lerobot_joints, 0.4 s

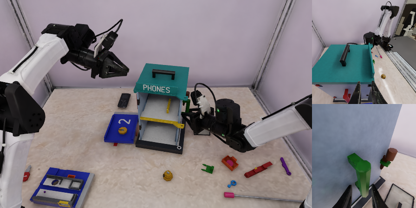R joints 34 103 42 45 -3 -1, 396 -119 130, 76 58 -28, 61 -79 -1, 31. L joints -17 131 145 -84 74 67, 389 107 328, -20 -94 -26, -98 20 4, 18. Camera -174 19 664, 76 -2 -65, -2 -100 0
{"right_j1.pos": 34.5, "right_j2.pos": 102.8, "right_j3.pos": 42.3, "right_j4.pos": 44.7, "right_j5.pos": -3.0, "right_j6.pos": -0.9, "right_grip.pos": 33, "left_j1.pos": -17.3, "left_j2.pos": 131.0, "left_j3.pos": 145.2, "left_j4.pos": -84.3, "left_j5.pos": 73.9, "left_j6.pos": 67.3, "left_grip.pos": 19}

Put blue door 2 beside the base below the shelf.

{"right_j1.pos": 34.3, "right_j2.pos": 102.7, "right_j3.pos": 42.2, "right_j4.pos": 46.2, "right_j5.pos": -1.6, "right_j6.pos": -0.9, "right_grip.pos": 35, "left_j1.pos": -17.3, "left_j2.pos": 131.0, "left_j3.pos": 145.2, "left_j4.pos": -84.3, "left_j5.pos": 73.9, "left_j6.pos": 67.3, "left_grip.pos": 19}
